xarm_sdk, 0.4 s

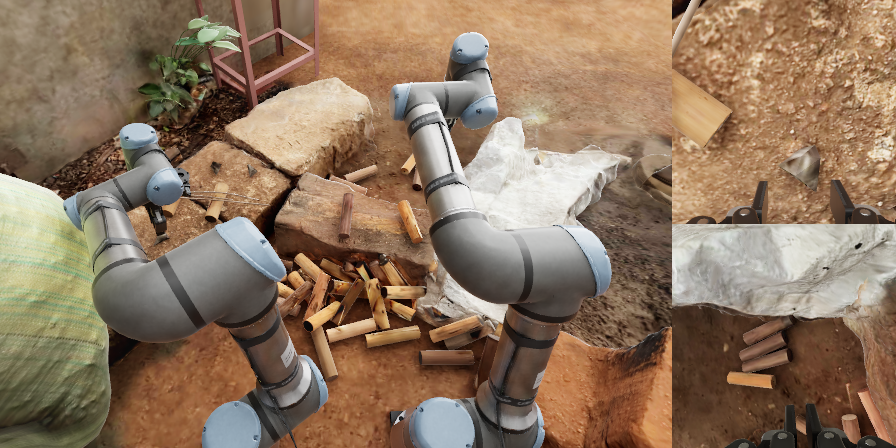R 744 -332 348, 25 -14 -96, -79 55 -28, 11. L 528 486 191, -10 18 -98, -86 -50 0, 46. Camera -103 31 1100, 57 -4 -82, -3 -100 3
right.set_servo_cartesian([744.0, -331.9, 348.2, -163.4, 1.5, -124.4])
right.set_gripper_position(105)
left.set_servo_cartesian([527.9, 486.4, 191.3, 179.9, 11.8, -59.8])
left.set_gripper_position(450)

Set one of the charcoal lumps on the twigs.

right.set_servo_cartesian([744.0, -331.9, 348.3, -163.5, 1.6, -124.5])
right.set_gripper_position(101)
left.set_servo_cartesian([526.6, 485.9, 153.5, 180.1, 13.7, -59.8])
left.set_gripper_position(454)
